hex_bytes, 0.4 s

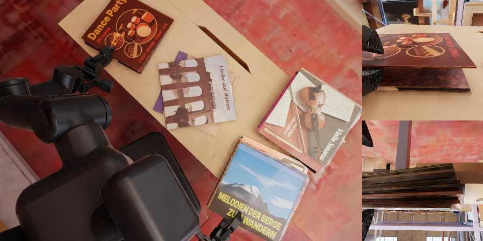R 251 1233 -198, 65 28 71, 19 -96 21, 95. L -314 1181 510, 43 49 76, -24 87 -43, 22. Camera 1232, 0 99 16, 100 0 0

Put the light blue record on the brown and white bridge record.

8057A972580C8047F40057FE8CD7C25A88057FCA41
